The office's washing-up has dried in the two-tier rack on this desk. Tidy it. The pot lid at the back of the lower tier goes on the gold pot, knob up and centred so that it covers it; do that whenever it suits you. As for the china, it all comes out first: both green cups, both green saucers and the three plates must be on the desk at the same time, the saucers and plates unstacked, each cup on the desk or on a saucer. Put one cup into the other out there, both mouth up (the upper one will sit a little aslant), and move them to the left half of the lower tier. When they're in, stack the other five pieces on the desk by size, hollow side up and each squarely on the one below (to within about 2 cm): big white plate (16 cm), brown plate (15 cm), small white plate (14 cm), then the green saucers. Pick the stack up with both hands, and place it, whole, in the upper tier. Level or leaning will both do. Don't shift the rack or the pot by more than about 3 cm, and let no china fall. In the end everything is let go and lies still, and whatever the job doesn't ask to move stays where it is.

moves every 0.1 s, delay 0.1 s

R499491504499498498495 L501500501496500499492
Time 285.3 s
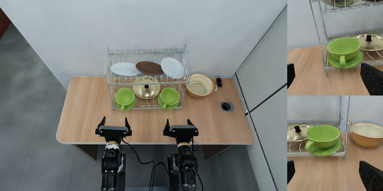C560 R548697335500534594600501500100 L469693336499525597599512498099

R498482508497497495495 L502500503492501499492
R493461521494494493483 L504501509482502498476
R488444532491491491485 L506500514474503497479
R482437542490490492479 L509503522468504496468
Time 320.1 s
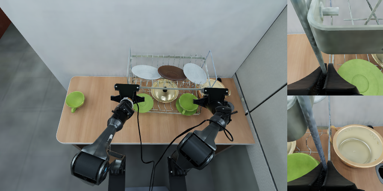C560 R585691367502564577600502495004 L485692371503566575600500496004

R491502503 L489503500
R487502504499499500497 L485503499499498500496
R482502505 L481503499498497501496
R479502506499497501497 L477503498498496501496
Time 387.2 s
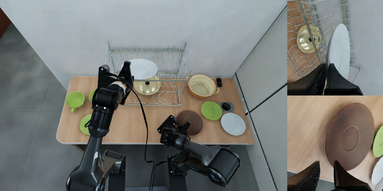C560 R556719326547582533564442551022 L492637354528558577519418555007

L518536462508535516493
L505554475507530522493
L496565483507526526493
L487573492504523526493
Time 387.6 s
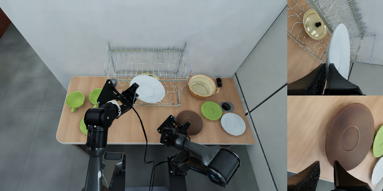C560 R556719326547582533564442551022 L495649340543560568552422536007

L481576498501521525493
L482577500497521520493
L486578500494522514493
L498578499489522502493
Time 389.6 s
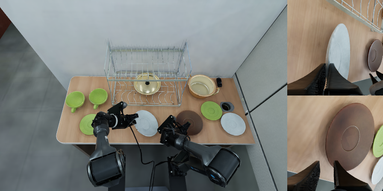C560 R556719326547582533564442551022 L493710336559576527575436516007

hold
hold
hold
L499503501
L499506502
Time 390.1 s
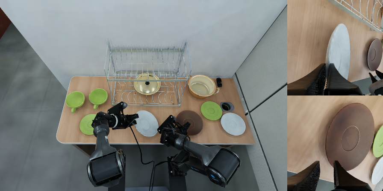C560 R556719326547582533564442551022 L493710336559576527575436516007

L497513503
L495518504
L492521504
L491522503
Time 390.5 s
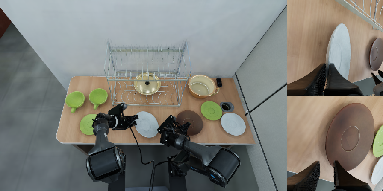C560 R556719326547582533564442551022 L493713336561575526574435516007

L489524501
L489525499500500503494
L489525498500500503494
L489527497500500504494
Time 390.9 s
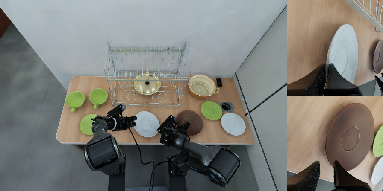C560 R556719326547582533564442551022 L492718337562573528572433516007

L490524497499500505508
L491520497499500505500
L492516496499500506514
L494512496499501505508
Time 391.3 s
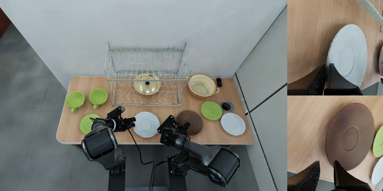C560 R556719326547582533564442551022 L490723337562573528572433516010

L496508496499501504500
L497506497
L497505497
L497505497
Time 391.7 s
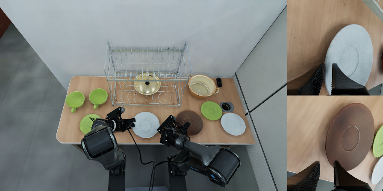C560 R556719326547582533564442551022 L489724337560574529574434516016

L498505497
L499504497
L499502497
L500501498
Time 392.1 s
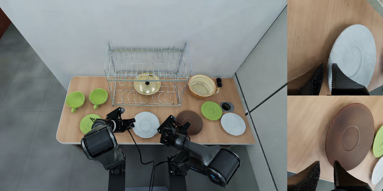C560 R556719326547582533564442551022 L489725337559575528575435516016

hold
hold
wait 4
R493500506501499505500 L497498499
R485500513503499510500 L494497499
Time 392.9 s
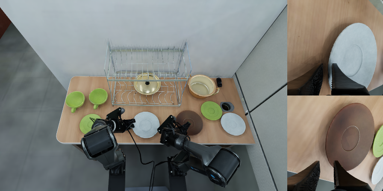C560 R556719326547582534564443551022 L489726336559576528575436516016

R468498527507498521505 L486489499501500500506
R453495539510498530505 L479482501502499500506
R445491550513499536506 L465479512507500507509
R442488557516499539500 L454479521511502512507
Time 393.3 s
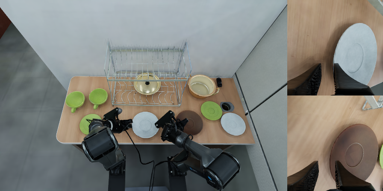C560 R549719332533586538573451548027 L485724335559576527575436515020

R447484563520498538506 L441483532517505520508
R451481567522497536500 L432487538520507526505
R456478569525497533505 L426489539520509530507
R459474571527497532500 L422489539519509531505
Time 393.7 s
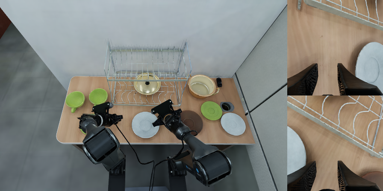C560 R531714354492581558589480541035 L465719345543581539588453500032

R461474573527499531500 L422488537516509531500
R463475574527500529500 L424487535513509530500
R469481574528504524500 L440489527509506524500
R475487572528508518500 L455491519507504518500
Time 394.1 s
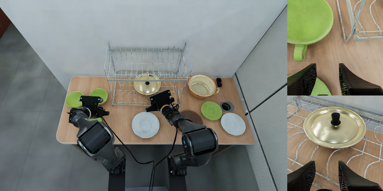C560 R518709376468556576592500539037 L442716357521584550598485483035

R486492556524509510500 L474494511504502510500
R493494540519508505500 L486495506502500505500
R498495522512505502500 L492495504
R500495511507503500500 L494496503
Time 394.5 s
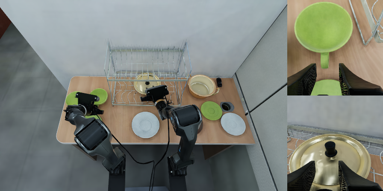C560 R513709393470535589595503531037 L434716360514584552598497478035

R501495506505502500500 L494496503
R501495504504501500500 L494496503
R501495504503501500500 L495496502
R501496504503501500500 L497497502
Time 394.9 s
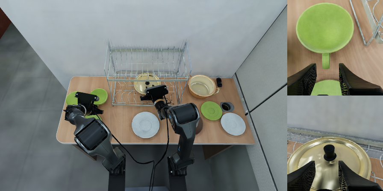C560 R513709394471532590595502530037 L434715361514584552598497479035

R501497503 L498498501
R501498502
hold
hold
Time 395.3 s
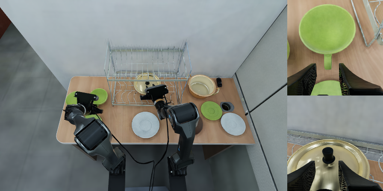C560 R513708395471530591596502530037 L433715361513584553598497480035

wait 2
R498501505 L500504503
R496503510 L500509506501499499500
R493506519 L501517511
R491508524 L503522515501498499500
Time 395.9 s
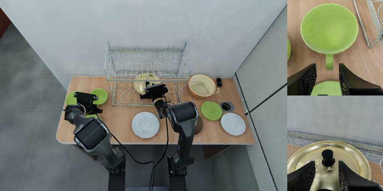C560 R512708397471529591596501529037 L432716362512584553598497482035

R491508524 L506521514
R492507521 L507518510
R494506514498500499490 L506512505500501499474
R496505509498500499490 L506507502499501499474
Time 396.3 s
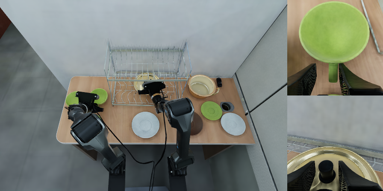C560 R510709405471528592596501529034 L432721366510583555599498484029

R498505503498500499474 L506504501499501499477
R500504500498500500478 L505504500499501499485
R500504499498500500485 L505504500499501499486
R500504499498499500485 L505504500499501500486
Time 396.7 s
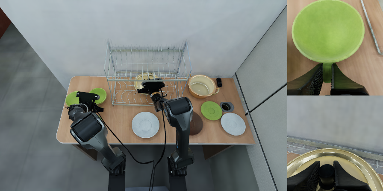C560 R509710407472528592596501529022 L432722366511583555599498484015

R500504499498500500485 L504503500
R501503499 L504501499
R500503499 L504498498
R501499498 L504488499
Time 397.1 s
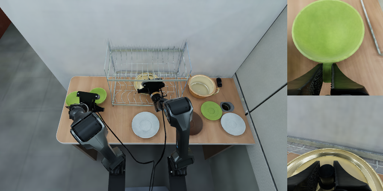C560 R509710407472528592596501529022 L432722367510583555599499484015

R501494497 L504477499
R504489489 L503464499
R507485481 L501453502
R507486479 L499456503503501500490
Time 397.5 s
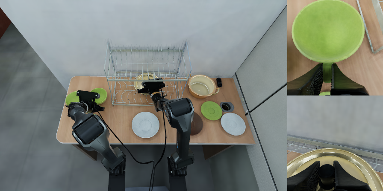C560 R509709405472531591596502529022 L433717365512585551599496483015

R506487482 L499464503503500501490
R504489489 L499477502
R502489495 L498484502
R501489498503500501490 L498487502
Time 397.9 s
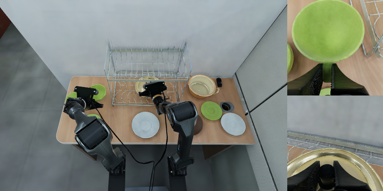C560 R511708400472533590596502529022 L434710366513585551598496483015

R500488499503500501490 L498487503503500501490
R500489499503500501490 L498487503503500501490
R500490499503500501490 L497487503503500502490
R500493500 L497489503503499502490
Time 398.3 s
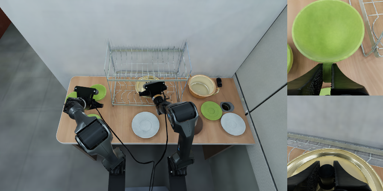C560 R511707400472532590596502529022 L434709366513585552598496482015

R500495500 L497493502
R500496500 L498497501
R500497500
hold
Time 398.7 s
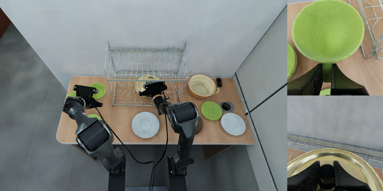C560 R511706400472531591596502529022 L433707366512584553598498483015

hold
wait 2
R501496491501500500490 L499499500498497498490
R502492482502500501490 L498497500497493496490
R507484461501501502490 L493493499492485493490
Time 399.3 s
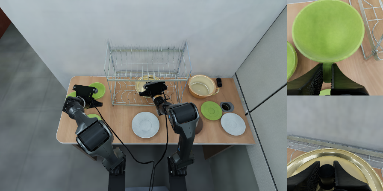C560 R511705398471530591596502530022 L433706366511584553599496485015

R512479445500502503490 L489491498488479491490
R522478438493504505490 L486489497486474492490
R530480438487505507490 L484490497484471493490
R539484444481508507490 L484494497485467495490
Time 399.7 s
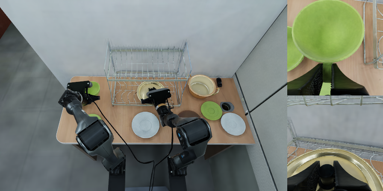C560 R516696380472529591596507527022 L429701366507589546599487510015

R547488449478511507490 L484497498486465497490
R556491455478515501490 L483501500489462500490
R563494457478519496490 L482503502491461502490
R570492463480523490490 L479507504493461505490
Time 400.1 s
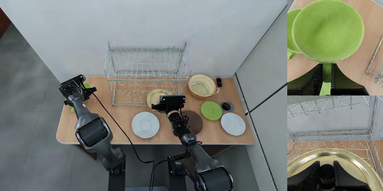C560 R532689363482545587598518511022 L424699366494595532585488551014

R576490467482526487490 L477510506494461506490
R582492477486528484490 L479518506495468507490
R583494485488527483490 L481524505496475507490
R573505504493521488490 L487527504498487505490
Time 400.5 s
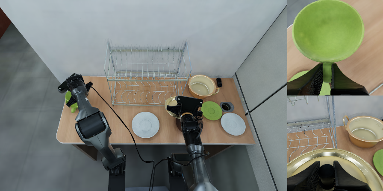C560 R556685353513560579598505481022 L419703367479596518556497583014

R564514520498516494490 L492528504500495504490
R544518526502510499490 L495522504500500504490
R529515525505507503490 L497516503499502503490
R515511515503504503490 L497509503499503503506
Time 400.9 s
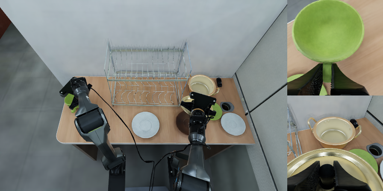C560 R575689358531560574593498463022 L417710367475596515547498588014

R508507507 L497506502499503503500
R504505502 L497506500499503503500
R503505500 L497506501499503503500
R503506500 L498506501499503503500
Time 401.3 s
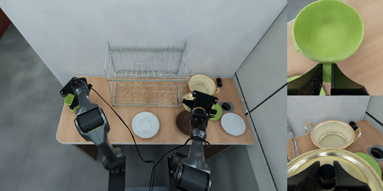C560 R577689361531557576592502461022 L416710368474595516548498588015

R502506500 L498504500499502502517
R502504500 L499504500499501501517
R501502500 L501504499499500500510
L502504498
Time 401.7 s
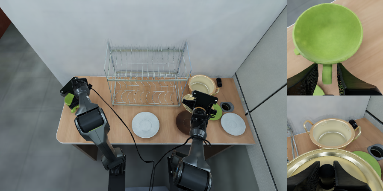C560 R578691361531559575592501461022 L415711368472595517549499587030

L502504498
L502503498
L501502499499500499509
L501501499499500499509
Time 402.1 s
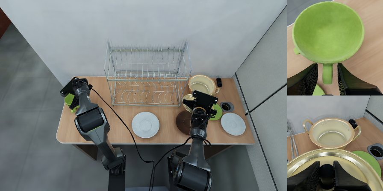C560 R578691361531559574592501461022 L416711368472595516549500587033

hold
hold
hold
hold
hold
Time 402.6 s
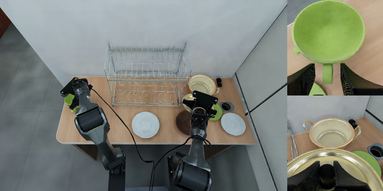C560 R578691361531559574592501461022 L416712368472595515549500587039

hold
hold
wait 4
R504497507500499499490 L500497499
R507494513500499498490 L501493499
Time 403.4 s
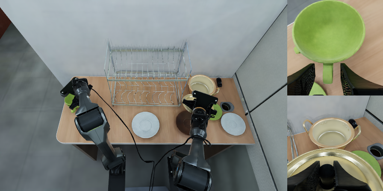C560 R578691361531559574592501461022 L416711368472595515549500587039

R516490529500499496490 L504482497
R523487542500499495490 L506471496
R528488554504499495490 L506467493500505499500
R529491560508499496490 L504469491499510496500
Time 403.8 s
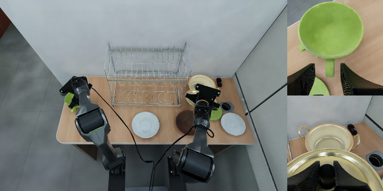C560 R584689371533560573592498461022 L417707367473595514549501587039

R523500564515498499490 L498483487497519492500
R517508565520496500490 L491495483496525489500
R512516558521498498490 L488503482499530489500
R509521551522500497490 L487508483501533490500
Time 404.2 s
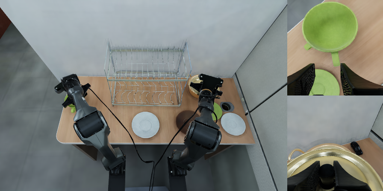C560 R592692391532549581593501463022 L416701363486598516567497575039

R509517534516502494490 L488512485504535492500
R507511522512503493490 L488513487507536493500
R502501511507502494490 L488513489511535495500
R500495506505501496490 L489515489514533496500
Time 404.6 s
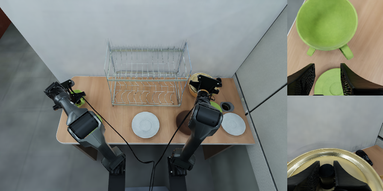C560 R596701401535536586592504461022 L411704358504597524589486543039

R498493503503500497490 L488517491518530500500
R497493503503499498490 L487518493521527503500
R497494503502499498490 L483521497521522509500
R497494502 L480523500521517514500
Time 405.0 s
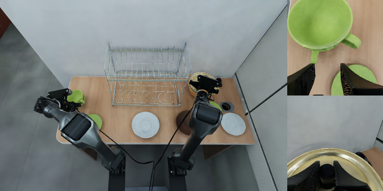C560 R596701402537534587591503460022 L407709355516590540598480507039

R497495502 L482519501516511515500
R498496501 L486515501510507513500
R499497500 L492508500505502507500
L497504499502500503500
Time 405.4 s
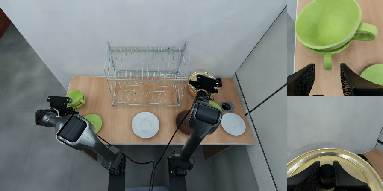C560 R595700403537532587592502460022 L402715356510584553599494491039

L499503498
L500503498
L500503498
L500503498
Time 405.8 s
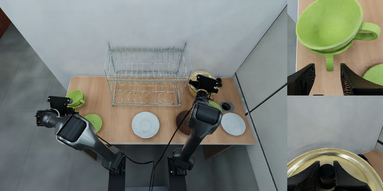C560 R595700403537532587592502460022 L401715356508584554599497489039

L500502498
L500501498
hold
hold
